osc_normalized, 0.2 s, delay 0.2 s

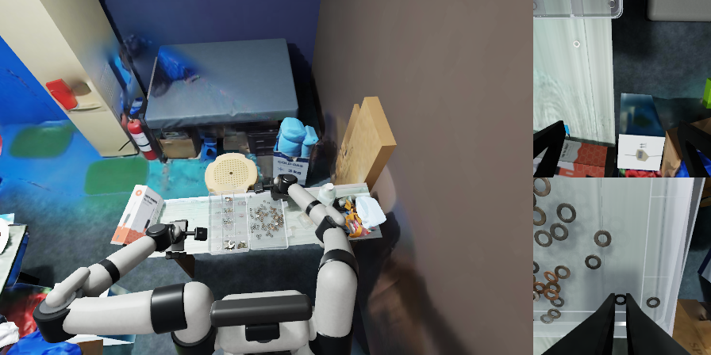R 552 -85 18, 0 16 -99, 100 1 0, 9. L 312 284 159, 2 0 -100, -100 0 -2, 89. Camera -87 -8 1194, 54 -3 -84, -8 -100 -1

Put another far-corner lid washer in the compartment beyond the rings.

[-0.003, -0.008, 0.029, -0.003, -0.003, 0.000, 0.93, 0.000, 0.000, 0.000, 0.000, 0.000, 0.000, -0.98]
